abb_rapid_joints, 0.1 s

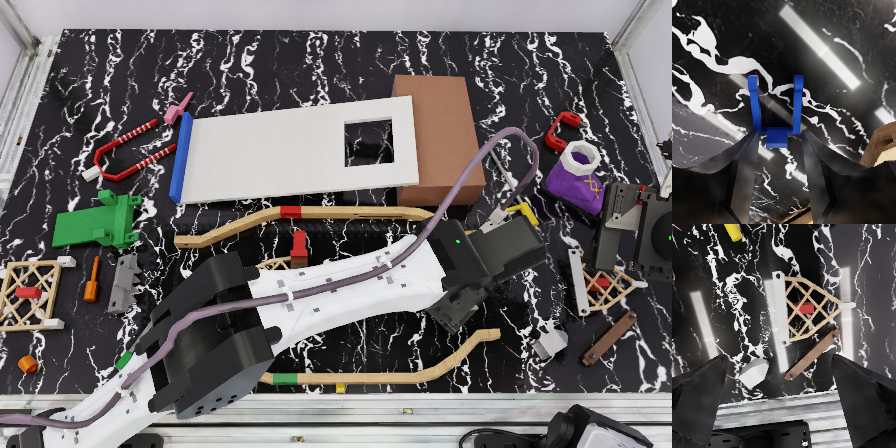R joints -24 63 55 -52 -9 -14, 230 -386 155, 51 -7 -86, -14 -99 0, 86. L joints -68 141 120 -52 -6 -20, 207 -170 22, 23 -24 -94, -73 -68 0, 34. Camera -10 -11 724, 45 -1 -89, 0 -100 1
T_ROB_R: MoveAbsJ [-24.1,63.0,55.1,-51.9,-9.3,-14.0], vmax, fine, tool0;
T_ROB_R: g_MoveTo 85.6;
T_ROB_L: MoveAbsJ [-68.1,140.6,120.4,-51.8,-6.2,-19.9], vmax, fine, tool0;
T_ROB_L: g_MoveTo 33.9;

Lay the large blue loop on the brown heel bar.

T_ROB_L: g_MoveTo 30.3;
